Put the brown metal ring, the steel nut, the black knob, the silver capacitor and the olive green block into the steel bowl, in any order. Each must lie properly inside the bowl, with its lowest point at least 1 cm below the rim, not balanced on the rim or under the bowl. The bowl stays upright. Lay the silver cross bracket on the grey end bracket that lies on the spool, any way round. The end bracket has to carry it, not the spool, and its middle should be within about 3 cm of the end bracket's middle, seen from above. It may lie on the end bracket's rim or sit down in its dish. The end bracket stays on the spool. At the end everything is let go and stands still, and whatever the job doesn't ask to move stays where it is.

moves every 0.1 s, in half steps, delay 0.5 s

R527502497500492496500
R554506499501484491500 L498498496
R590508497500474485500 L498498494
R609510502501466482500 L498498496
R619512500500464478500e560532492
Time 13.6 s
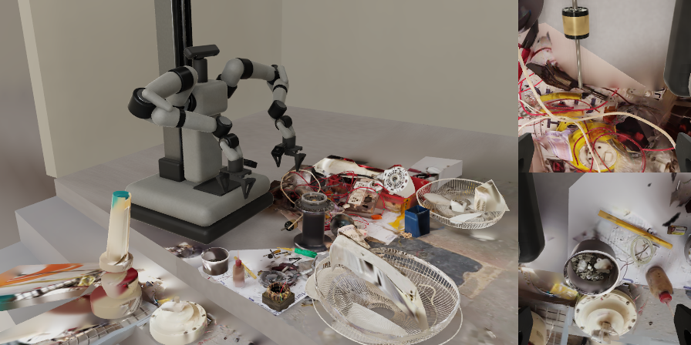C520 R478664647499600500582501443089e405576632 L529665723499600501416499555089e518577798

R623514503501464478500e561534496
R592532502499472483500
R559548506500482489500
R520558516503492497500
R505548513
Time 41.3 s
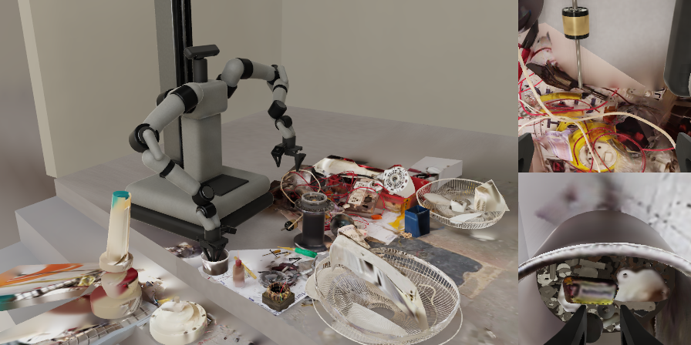C520 R457723628499600500577501437021e402605634 L529665723499600501416499555089e518577798

R500448500
R507412495499504498500
R505394491500510500500
R538418502502524490521
R568452506504536483521
R595484519505546476512
R618496533509552470500
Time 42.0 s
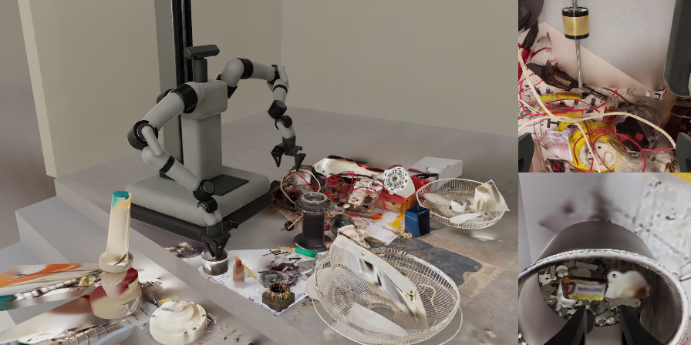C520 R460716629502600500578499438021e401602633 L529665723499600501416499555089e518577798

R622504537510552467500
R615508536509552470500
R612508535510554472500
R617508540512554471500
R618508539511552469500
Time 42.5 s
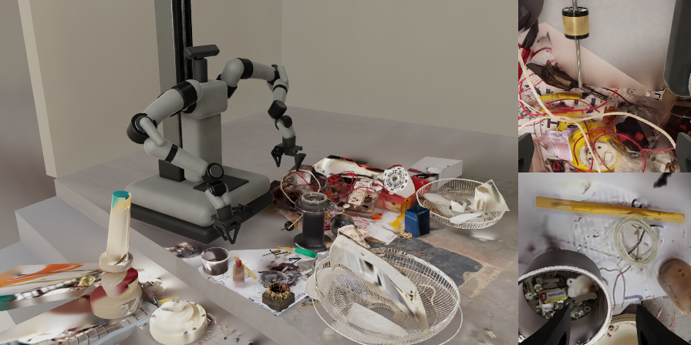C520 R473702628514599499559491420041e401597632 L529665723499600501416499555089e518577798

R619508541513552469500
R622504542513552469500e569632623
R626500540512552467500e585634670
R622506548515552468500
R622512553517550469500
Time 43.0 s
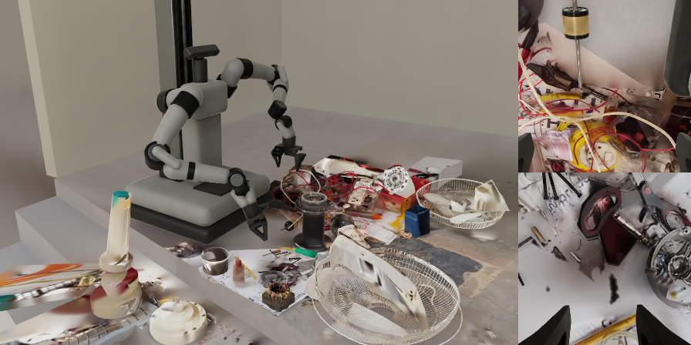C520 R508701633543589488505484401041e413626641 L529665723499600501416499555089e518577798

R599524534511534476500
R574536516506520484500e580490566
R539546499502508495500e553488538
R526540504
R520524507
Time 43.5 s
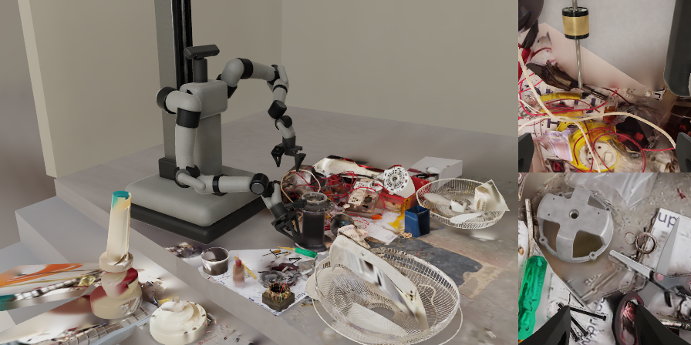C520 R537703639556577469456496410041e432652671 L529665723499600501416499555089e518577798

R514516498
R513506495e520494522
R511502500e519496529
R508500510
R506500508
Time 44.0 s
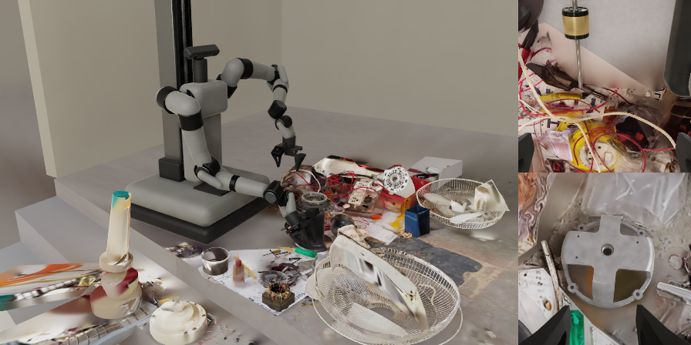C520 R550713642558573464444504417041e448652687 L529665723499600501416499555089e518577798

R506498504
R505496502
R505498502
R503498503
hold
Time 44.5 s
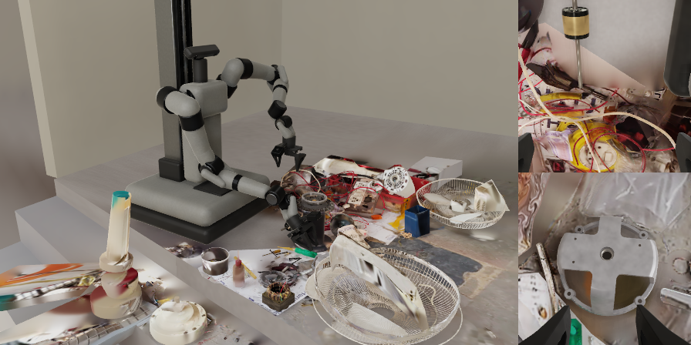C520 R551715641558572463444504417041e452651690 L529665723499600501416499555089e518577798

hold
R510504492494504492500
R516510482488510481500
R512528486493508488500
R510536492e537478500
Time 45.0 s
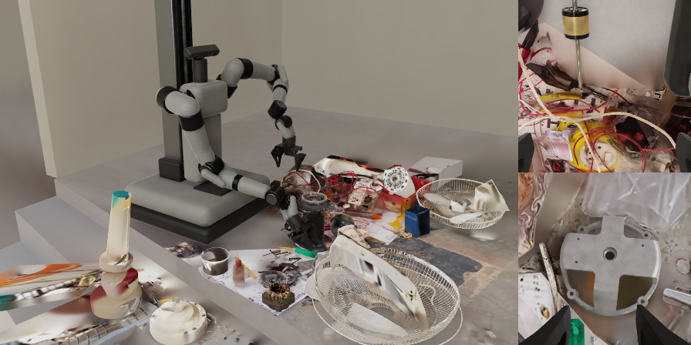C520 R552715641559572464444504417041e452651690 L529665723499600501416499555089e518577798

R514524492e539476499
R522510500
R516504502
R507504495
R502500495500500500460
R502498499500500500460
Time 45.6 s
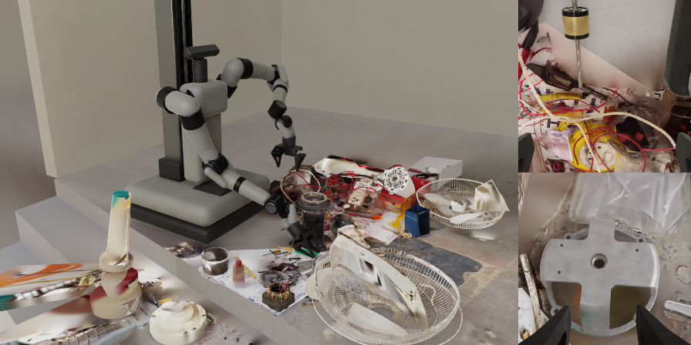C520 R553721638562566458441504419041e456649690 L529665723499600501416499555089e518577798

R502498499500500500473
R500502500500500500481
R500500500500500500481
R500498500500500500481
R494484502
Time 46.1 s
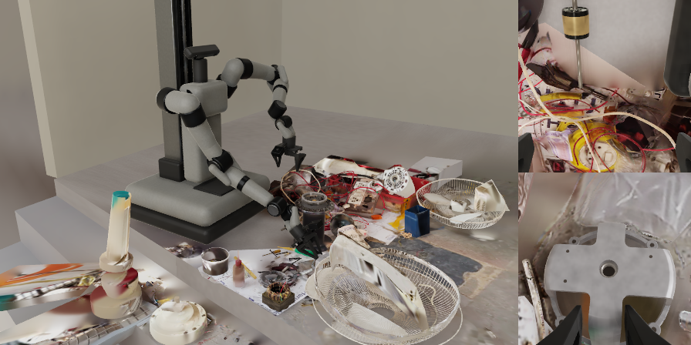C520 R556723638563565458441505419023e461645688 L529665723499600501416499555089e518577798

R490468502
R489454505
R484452503e473522544
R486454504e484514539
R494456507
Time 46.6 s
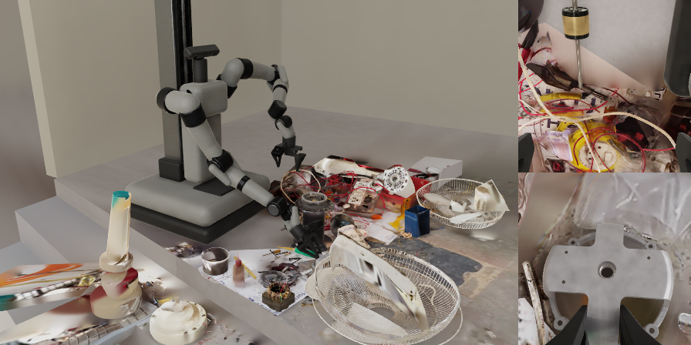C520 R556722638563565458441505419020e460646689 L529665723499600501416499555089e518577798

R503472507
R503488501
hold
hold
R494500485515498489490
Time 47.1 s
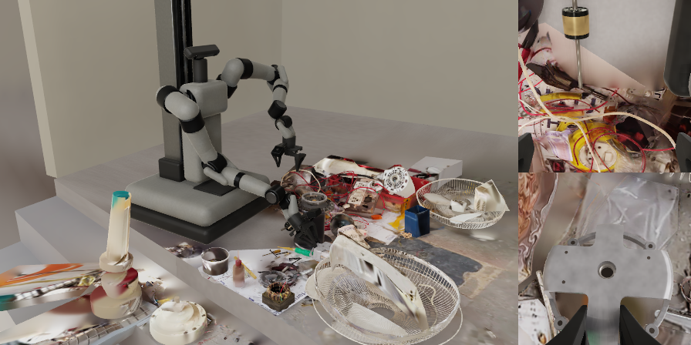C520 R554711639562566458441504419020e454651697 L529665723499600501416499555089e518577798

R486498467528496479490
R470498439540496472490
R465500432547494467490
R468492429547494463490
R474488428547494463490
R476488432549492462490
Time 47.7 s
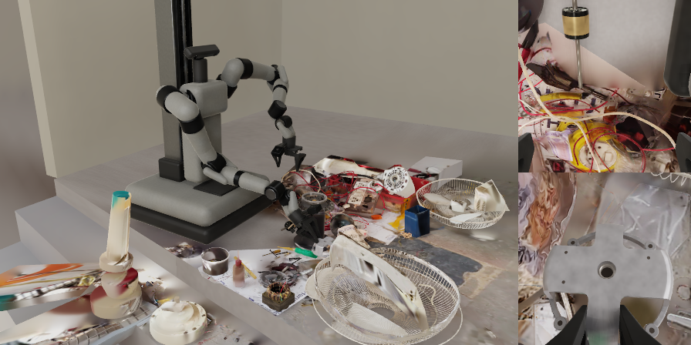C520 R555707640566565462443511419020e453651698 L529665723499600501416499555089e518577798

R475488430548492465490
R482508447531496476490
R493522462515498485490
R496520486507498491490
R493508494
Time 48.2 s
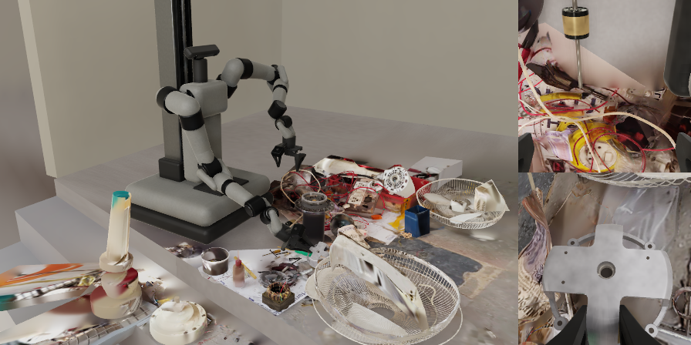C520 R547708622587549494459564435019e451651685 L529665723499600501416499555089e518577798

R493500488
R492504492
R493502494
R495498493
R497496493
